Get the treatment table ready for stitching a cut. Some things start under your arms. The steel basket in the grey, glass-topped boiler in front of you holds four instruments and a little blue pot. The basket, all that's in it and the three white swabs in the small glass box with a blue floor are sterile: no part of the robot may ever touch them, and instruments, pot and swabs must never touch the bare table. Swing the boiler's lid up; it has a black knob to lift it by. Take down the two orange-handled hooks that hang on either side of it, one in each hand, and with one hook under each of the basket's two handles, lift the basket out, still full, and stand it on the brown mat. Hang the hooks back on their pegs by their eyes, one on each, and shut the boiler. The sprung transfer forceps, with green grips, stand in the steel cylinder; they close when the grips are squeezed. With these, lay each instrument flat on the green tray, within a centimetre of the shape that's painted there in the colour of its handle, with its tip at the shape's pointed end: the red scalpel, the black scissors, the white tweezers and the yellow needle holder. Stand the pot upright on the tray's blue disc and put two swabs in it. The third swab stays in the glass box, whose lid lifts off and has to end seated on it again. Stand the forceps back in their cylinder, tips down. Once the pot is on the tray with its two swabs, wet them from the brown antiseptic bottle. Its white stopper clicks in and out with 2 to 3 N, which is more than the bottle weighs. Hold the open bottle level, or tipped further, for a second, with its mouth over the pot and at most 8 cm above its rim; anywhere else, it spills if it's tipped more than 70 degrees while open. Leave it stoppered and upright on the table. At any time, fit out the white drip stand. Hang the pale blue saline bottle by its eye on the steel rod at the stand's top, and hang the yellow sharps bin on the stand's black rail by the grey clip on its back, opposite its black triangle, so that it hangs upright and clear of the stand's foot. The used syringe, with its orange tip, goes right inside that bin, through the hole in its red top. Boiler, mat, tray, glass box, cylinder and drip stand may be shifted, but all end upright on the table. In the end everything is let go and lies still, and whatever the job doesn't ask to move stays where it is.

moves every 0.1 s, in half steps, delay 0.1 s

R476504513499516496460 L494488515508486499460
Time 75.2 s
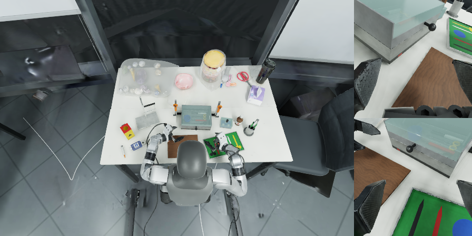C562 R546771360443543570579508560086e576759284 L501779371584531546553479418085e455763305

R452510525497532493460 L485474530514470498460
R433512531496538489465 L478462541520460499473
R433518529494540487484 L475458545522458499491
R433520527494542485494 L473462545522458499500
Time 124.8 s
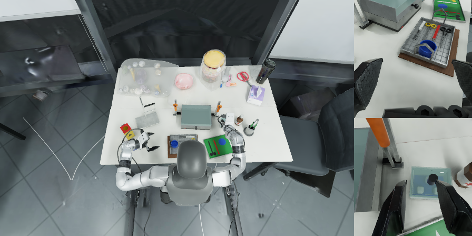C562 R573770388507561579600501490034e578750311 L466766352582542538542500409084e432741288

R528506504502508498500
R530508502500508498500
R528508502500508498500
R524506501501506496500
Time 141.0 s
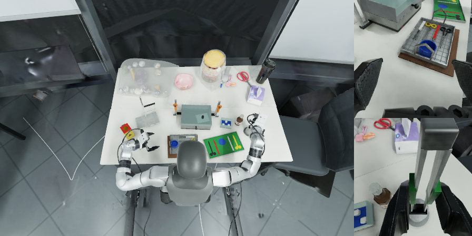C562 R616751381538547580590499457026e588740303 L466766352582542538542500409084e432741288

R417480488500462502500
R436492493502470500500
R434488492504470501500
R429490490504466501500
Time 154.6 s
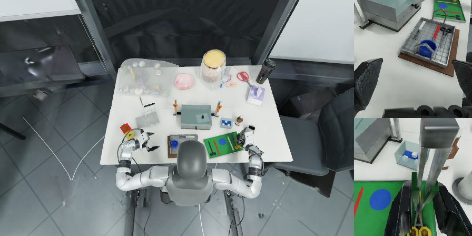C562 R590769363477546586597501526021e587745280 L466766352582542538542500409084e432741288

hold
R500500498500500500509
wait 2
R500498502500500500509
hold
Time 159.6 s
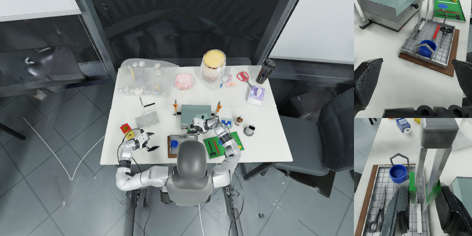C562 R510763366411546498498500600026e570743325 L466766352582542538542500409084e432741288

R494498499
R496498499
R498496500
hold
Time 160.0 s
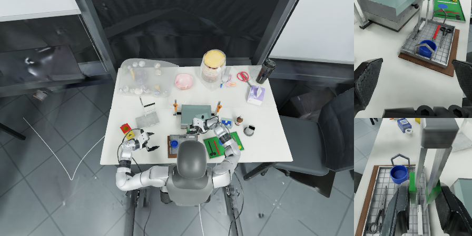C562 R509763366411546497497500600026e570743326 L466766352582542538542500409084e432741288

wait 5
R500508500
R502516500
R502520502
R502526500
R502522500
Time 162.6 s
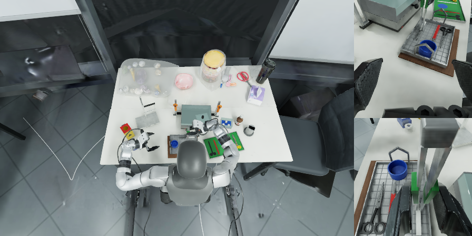C562 R509768366411546497497500600021e569745325 L466766352582542538542500409084e432741288

R500500500500500500480
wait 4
R500470500
R500442500
R498398500500510502490
R496370501501520504490
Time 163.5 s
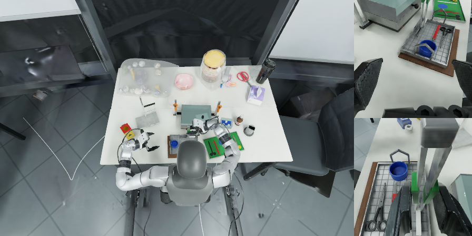C562 R510764366412547498498500600021e571743325 L466766352582542538542500409084e432741288

R518386499500534502490
R535410493499540504490
R560454489499542504490
R570482488499542504490
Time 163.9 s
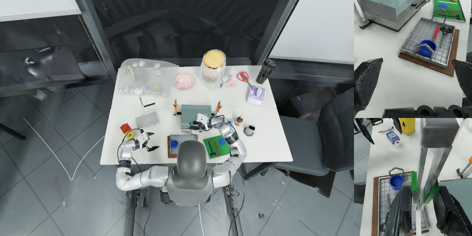C562 R514747366413547516518500598021e577737323 L466766352582542538542500409084e432741288

R555492494502530502490
R553494496504528503490
R563502497504532503490
R563506497504530501490
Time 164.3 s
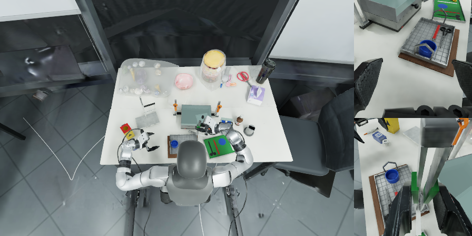C562 R525748364418547533538502592021e584738314 L466766352582542538542500409084e432741288

R561500499506530501490
R569504498506532501490
R565504499506530501490
R564500501508530501490e508514447
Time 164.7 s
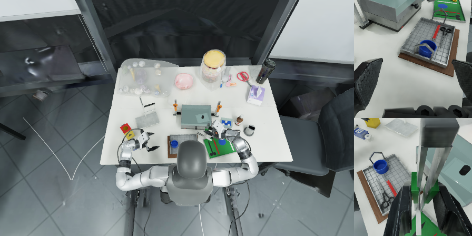C562 R537752363426548547556503583021e588740302 L466766352582542538542500409084e432741288

R571504500508534501490
R567508500506532499490
R572504503507532497490
R575506501507534497490
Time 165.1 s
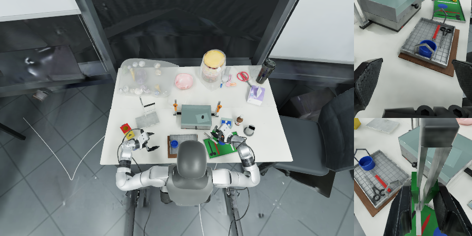C562 R548755362435547560570504572021e588743293 L466766352582542538542500409084e432741288

R571510498505532497490
R573510499507532497490
R577512499507534497490
R571514498505532497490
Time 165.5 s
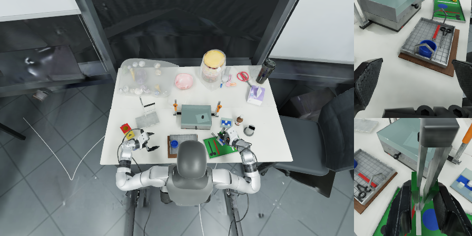C562 R560758361448546572582503557021e588744285 L466766352582542538542500409084e432741288

R577512499503534496490
R575514497503532496490
R574518495501532496490
R549508497501520496490
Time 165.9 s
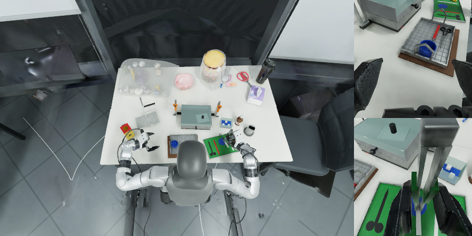C562 R571761360463546581591503541021e586746280 L466766352582542538542500409084e432741288

R537512497501516496490
R533520495500514498490
R533524495500514498490
R529522496501510496490
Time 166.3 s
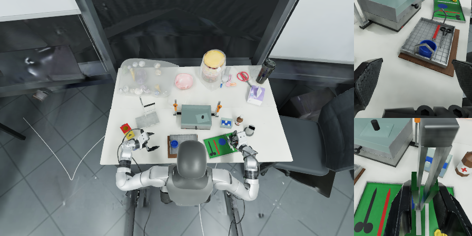C562 R577764360471545584595502532021e584748277 L466766352582542538542500409084e432741288

R523520495499508496490
R519518495498508498490
R517516494498506498490
R513518496
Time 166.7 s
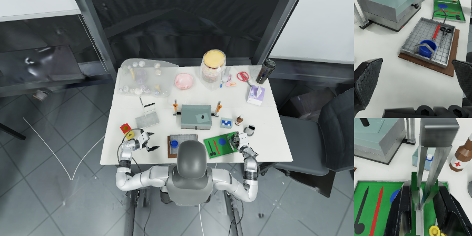C562 R580766360475545586596502527021e583749276 L466766352582542538542500409084e432741288

R509520495
R505518495
R505512495
R505506497
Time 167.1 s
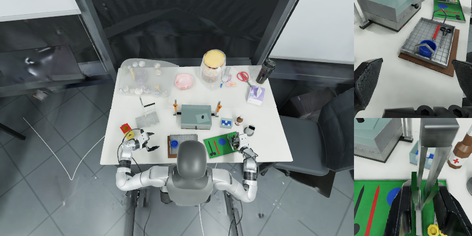C562 R581769360476545586597501526021e583750276 L466766352582542538542500409084e432741288

R503504496
R503504496
R503504496
R503504496
hold
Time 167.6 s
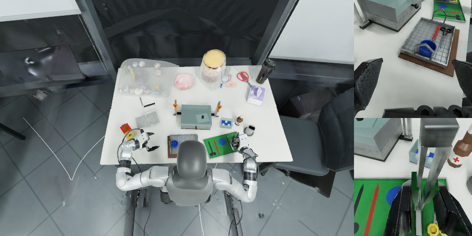C562 R582769359476545586597501526021e583750276 L466766352582542538542500409084e432741288

hold
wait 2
R500500500500500500509
hold
hold
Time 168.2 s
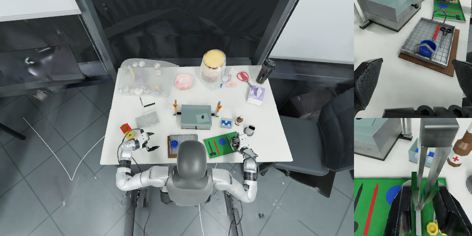C562 R582769359477546586597501526022e583750276 L466766352582542538542500409084e432741288

R500500500500500500509
hold
hold
R500500500500500500509
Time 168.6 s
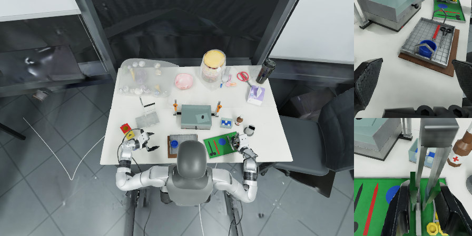C562 R582769359477546586597501526024e583750276 L466766352582542538542500409084e432741288

hold
R490474499500496500500
R482448499500492500500
R452446495500480502500
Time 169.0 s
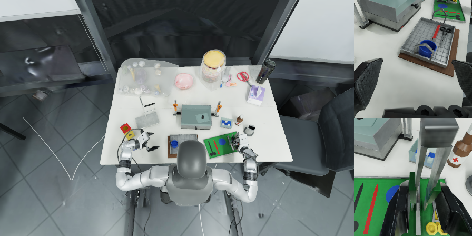C562 R581767359476546585596499527026e583749276 L466766352582542538542500409084e432741288

R430462494500470502500
R438478495500472502500
R434482496500470502500
R424484495499466504500
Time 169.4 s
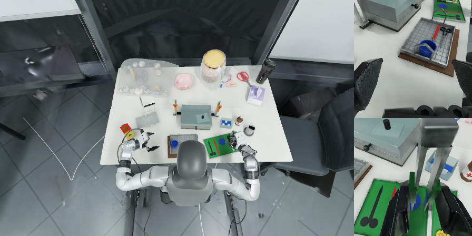C562 R572761359464546581591498541026e586746278 L466766352582542538542500409084e432741288

R434486494499470504500
R432486492497470504500
R426486491497468504500
R434488492498470502500
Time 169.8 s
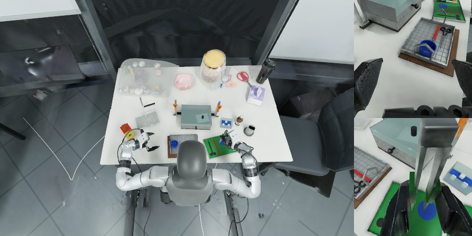C562 R561758358450546573582499557026e587744281 L466766352582542538542500409084e432741288

R432490492498470502500
R426486491498466502500
R437488491497472504500
R435490490495470503500
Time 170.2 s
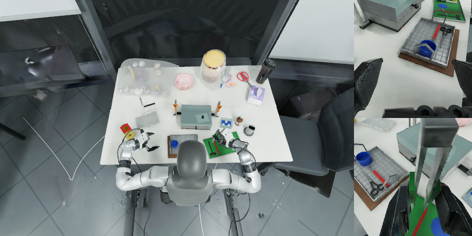C562 R548755357437546562569498572026e589743287 L466766352582542538542500409084e432741288

R429488490495468503500
R437488491498472502500
R437494489494470501500
R429492490494466501500
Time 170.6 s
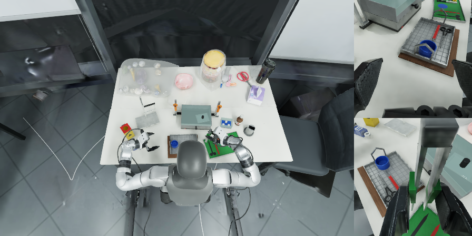C562 R537752356426546550555498583026e589742295 L466766352582542538542500409084e432741288

R441492491496472501500
R439498489494472501500
R431494490494468501500
R440492493496472501500
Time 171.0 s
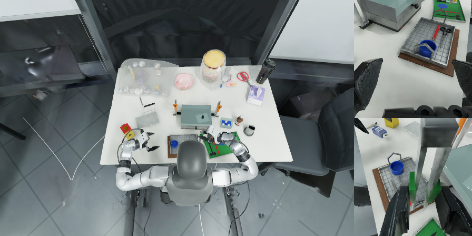C562 R526750355418546535538498592026e587741304 L466766352582542538542500409084e432741288

R442504494492470499500
R436504495494466499500
R440524495496460499500
R458544496496464497500
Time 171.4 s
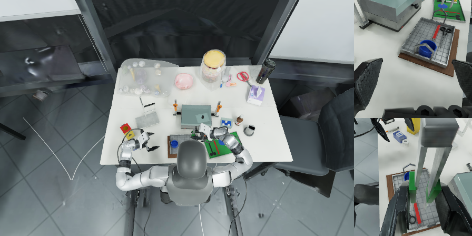C562 R514749353412545516517500598026e582741314 L466766352582542538542500409084e432741288

R474540500500472498500
R484532502502482500500
R493528503502488500500
R495524503502492500500
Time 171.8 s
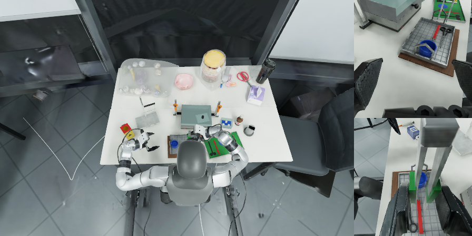C562 R510756352411546501502501600026e579743318 L466766352582542538542500409084e432741288

R495520503502494500500
R496514501502494502500
R496512501
R495512503502496502500
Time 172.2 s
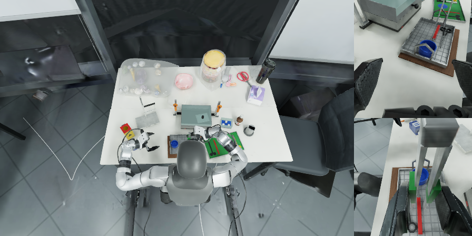C562 R510760352411547499499501600026e578744317 L466766352582542538542500409084e432741288

R495512503
R495510503502496500500
R496502501
R496498501
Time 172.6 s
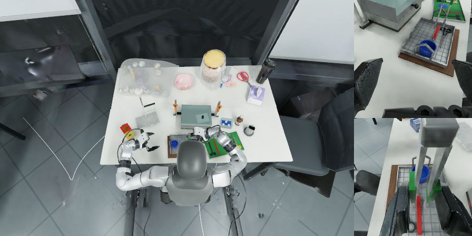C562 R510763352412547497498501600026e578745317 L466766352582542538542500409084e432741288

R496494501
R495494503
R495494503
R495494503
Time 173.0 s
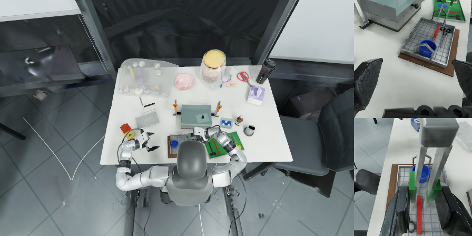C562 R510764352412547497497501600026e577745317 L466766352582542538542500409084e432741288

R496494501
R496494501
R498496502
hold
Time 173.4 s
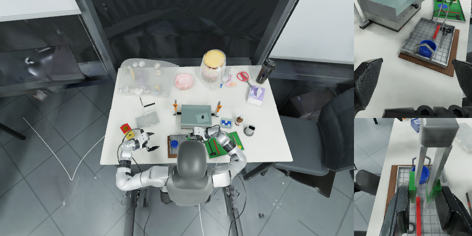C562 R509763352411546497497500600026e577745317 L466766352582542538542500409084e432741288

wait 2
R500508500
R500516500
R500520500
R502522500
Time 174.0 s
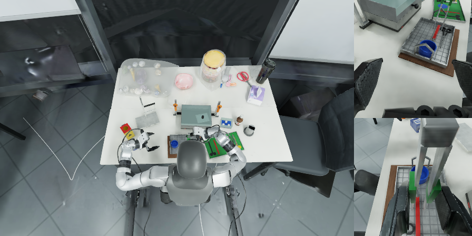C562 R509764353411546497497500600026e577746317 L466766352582542538542500409084e432741288

R502518498
R502518498
R501520496
R500516498
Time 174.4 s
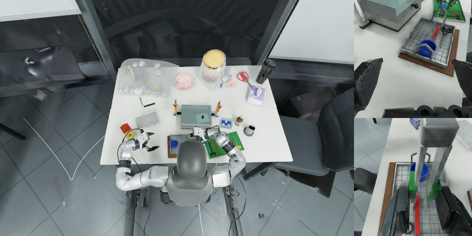C562 R510767353411546497497500600026e577747317 L466766352582542538542500409084e432741288

R501510496
R501506496
R499504496
R499504496
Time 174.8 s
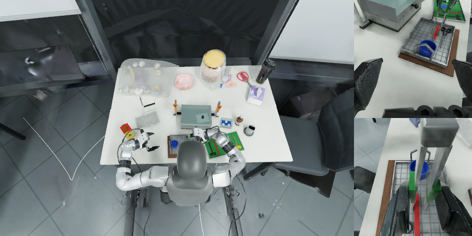C562 R510768353412547498497500600026e576747316 L466766352582542538542500409084e432741288

R499504496
hold
hold
R500500498500498502490
hold
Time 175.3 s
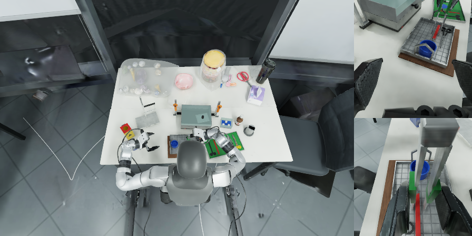C562 R510768353411546497497500600025e576748316 L466766352582542538542500409084e432741288

R500500500500500500477
R502500502500500500479
R500500500500500500480
R500500500500500500480
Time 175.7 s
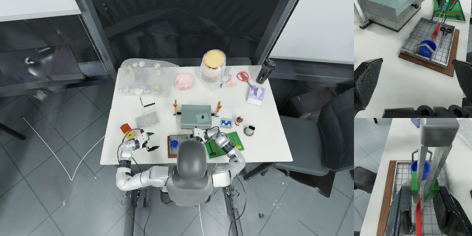C562 R510769353411546497496500600021e576748316 L466766352582542538542500409084e432741288

R500500502500500500480
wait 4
R500466500
R500432500
R498402498
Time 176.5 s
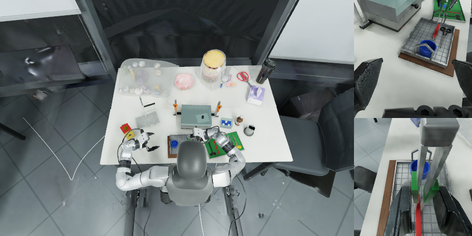C562 R510766353412547497496500600021e576747317 L466766352582542538542500409084e432741288

R498396498499502504490
R505412497498518502490
R510428497498534502490
R531454496500542502490
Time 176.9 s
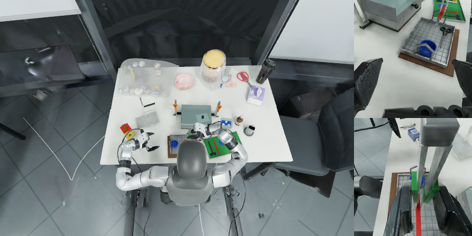C562 R510751353412547502503500600021e579741319 L466766352582542538542500409084e432741288

R547474497500544502490
R561488499502546502490
R563492501502544500490
R568494502504544501490
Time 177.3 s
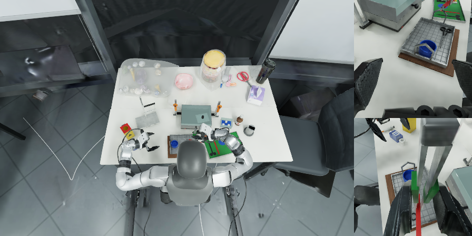C562 R519748353416547526530501595021e584741311 L466766352582542538542500409084e432741288

R570496502504544501490
R574498503504546501490
R574498503504546501490
R576496503506546501490
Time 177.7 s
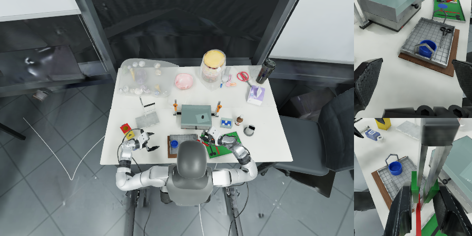C562 R531749353426547548555502584021e587743300 L466766352582542538542500409084e432741288

R576498503506546499490
R576500503504544499490
R577504501504544499490
R573512501502546500490
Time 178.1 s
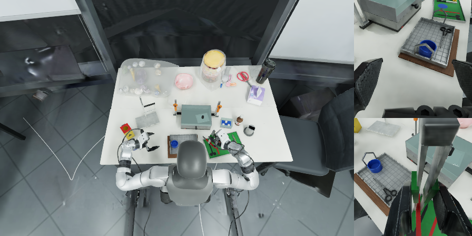C562 R544750353442546567576501565021e587746289 L466766352582542538542500409084e432741288

R571516500502546498490
R559534500500546498490
R549548499500544498490
R531540498500530498490
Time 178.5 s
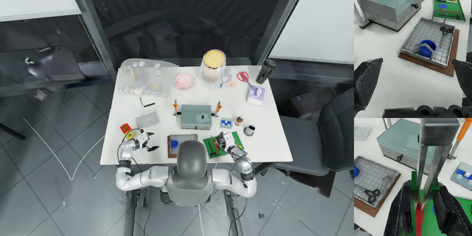C562 R555755353462545581591502542021e584750281 L466766352582542538542500409084e432741288

R516538500501518496490e487504468
R506538501501510496490e492498471
R500542500498508498490
R502534500500506498490
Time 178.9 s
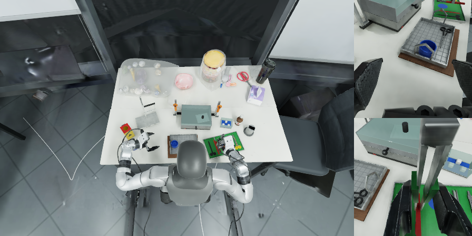C562 R558761353473546585595501530021e580753275 L466766352582542538542500409084e432741288

R500530498498506498490
R501526496
R499524496498504500490
R501520496
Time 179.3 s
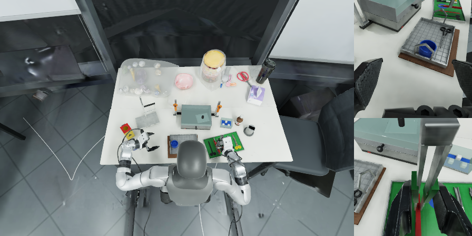C562 R558766354476546586596500527021e578754273 L466766352582542538542500409084e432741288

R499520496e504488486
R499520496e508484485
R499518496
R498510498
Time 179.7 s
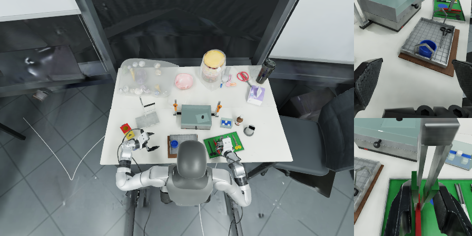C562 R559768354477546586597500526021e578753271 L466766352582542538542500409084e432741288

R499508496
R499506494
R499506494
R499506494
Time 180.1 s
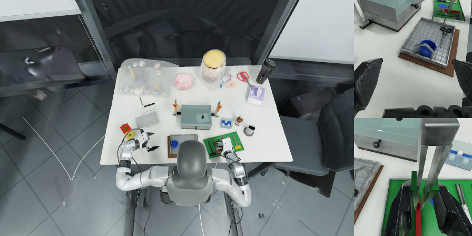C562 R559769354477546586597501526021e578753271 L466766352582542538542500409084e432741288

R499504496
R499504496
hold
hold
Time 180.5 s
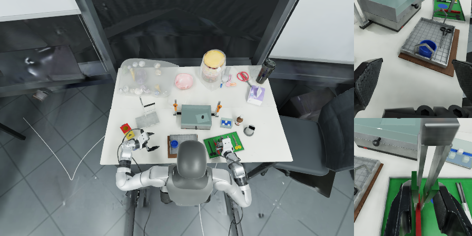C562 R559770353477546586597500526021e578753271 L466766352582542538542500409084e432741288

hold
hold
R500498500500500500509
hold
hold
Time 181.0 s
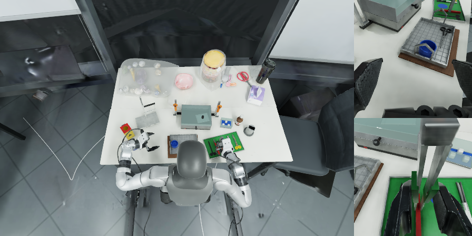C562 R558770353477546586597500526022e578752271 L466766352582542538542500409084e432741288

R500500500500500500509
hold
hold
hold
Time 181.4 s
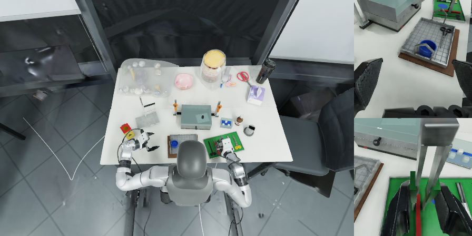C562 R558769353477546586597500526024e578752271 L466766352582542538542500409084e432741288

R500500500500500500509
R494476497500496500500
R487452494500490500500
R464456485500476500500
R449476474500466502500
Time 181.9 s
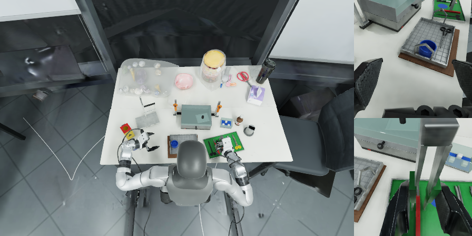C562 R557765353474546585595499530026e580751272 L466766352582542538542500409084e432741288

R440492469500458502500
R442492471502456502500e519468493
R441492473502456500500e522468503
R439494473502456502500
